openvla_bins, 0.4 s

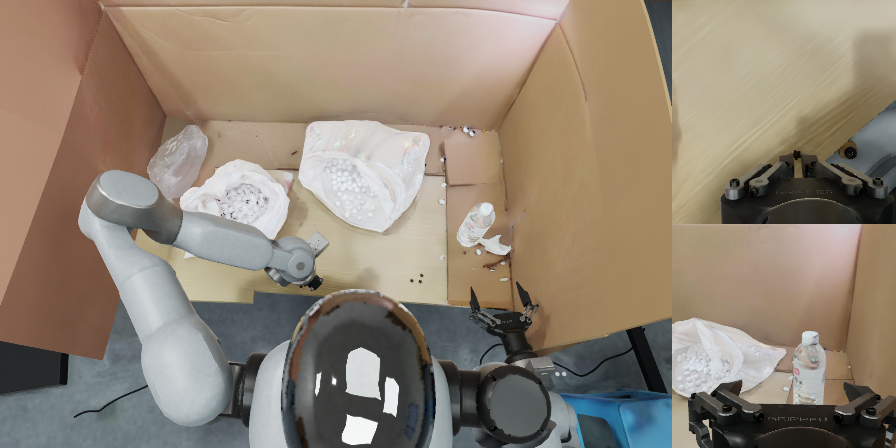R 356 135 1053, -11 -78 62, 99 -11 4, 102. L -64 154 1271, 11 27 96, 71 65 -26, 9. Camera 1274, 0 -37 -93

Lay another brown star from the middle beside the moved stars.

128 128 128 128 128 128 255 212 111 126 138 144 136 5
